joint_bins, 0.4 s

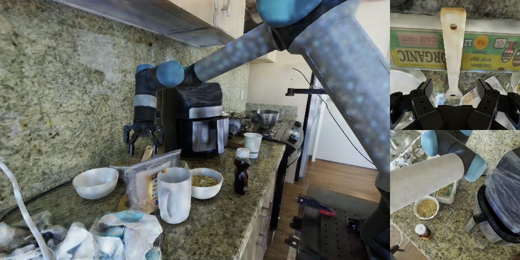R joints -187 -54 74 -98 -75 50, 686 114 119, -18 29 -94, -86 -51 1, 68. Camera 212 534 357, 52 -82 -25, -84 -54 1

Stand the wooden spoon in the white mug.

128 128 128 128 128 128 205
